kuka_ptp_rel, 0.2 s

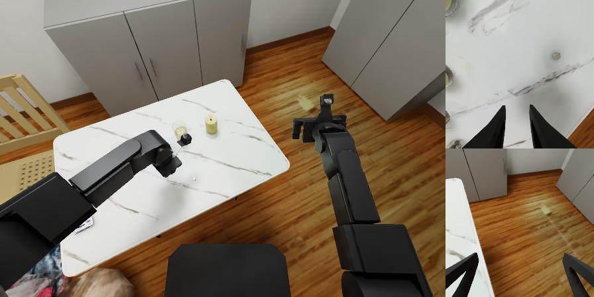R joints -6 8 0 -86 -1 1 34, 613 -264 177, 85 -7 -53, 0 -99 12, 99. L joints 22 -30 -47 80 32 -10 -74, 489 200 76, 6 0 -100, -71 -70 -4, 26. Torso joints 0. Base. Camera 217 23 686, 50 0 -87, 0 -100 0

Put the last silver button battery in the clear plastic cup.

L: PTP_REL {A1 0.00, A2 2.38, A3 0.00, A4 -0.57, A5 -0.88, A6 2.19, A7 -0.54}
L: GRIP(27.6)
SET_base({forward 0.0, left 0.0, turn_left -0.09})
